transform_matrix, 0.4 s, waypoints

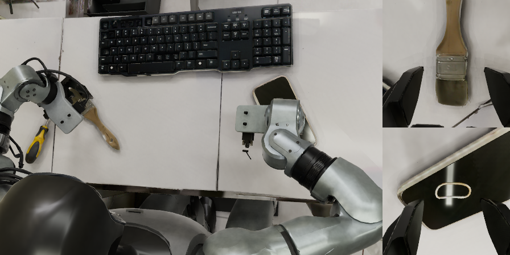R 206 -200 41, -1 -1 -100, 100 -7 -1, 54. L 234 259 35, -15 -12 -98, -68 73 1, 62. Camera 146 -200 848, 6 23 -97, 5 -97 -23
right matrix: 0.073 0.997 -0.008 0.206 0.997 -0.073 -0.007 -0.200 -0.007 -0.007 -1.000 0.041; gripper: 0.054
left matrix: -0.714 -0.685 -0.148 0.234 -0.674 0.729 -0.121 0.259 0.191 0.013 -0.982 0.035; gripper: 0.062

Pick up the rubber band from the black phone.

right matrix: 0.089 0.996 -0.011 0.207 0.996 -0.089 -0.006 -0.202 -0.007 -0.010 -1.000 0.029
left matrix: -0.721 -0.677 -0.144 0.240 -0.666 0.736 -0.123 0.261 0.189 0.007 -0.982 0.022; gripper: 0.061
